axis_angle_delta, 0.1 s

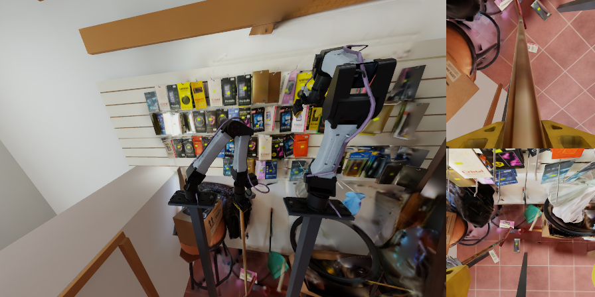R 277 -286 571, 49 2 -87, 2 -100 -1, 82. L 136 41 74, 6 -3 -100, -71 -71 -2, 22. Camera -416 12 672, 91 18 -36, 16 -98 -7

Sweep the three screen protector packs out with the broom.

right rotation: 0.16 0.50 -0.85 0.1; gripper: 8.3
left position: -0.5 2.3 -0.7; rotation: 0.28 0.82 0.49 5.1; gripper: 0.0
